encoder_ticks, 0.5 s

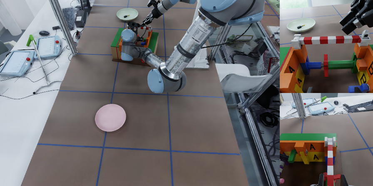R joints 11 -63 126 -110 52 92, 398 -145 224, 70 -10 -70, -18 -98 -4, 34. L joints -38 -133 -71 -163 -133 4, 460 -21 165, -11 -75 -65, -99 16 -3, 76. Camera 377 1112 1026, 3 -58 -82, -100 -4 0
2176,1336,3478,801,2638,3095,34,1614,529,1238,195,535,2091,76

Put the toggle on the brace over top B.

2235,1338,3509,749,2762,3230,34,1614,529,1238,195,535,2091,76
